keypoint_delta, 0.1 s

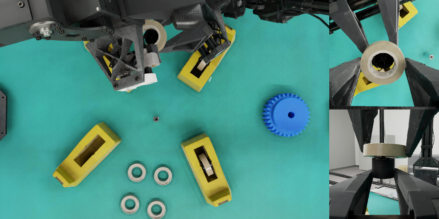R -13 489 122, -75 -38 -54, -58 1 81, 23. L -26 448 117, 38 92 10, 25 0 -97, 47. Camera 722, 0 100 2, 100 0 0

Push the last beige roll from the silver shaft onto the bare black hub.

R500500500487500519513500482 L498505498490499546513499458
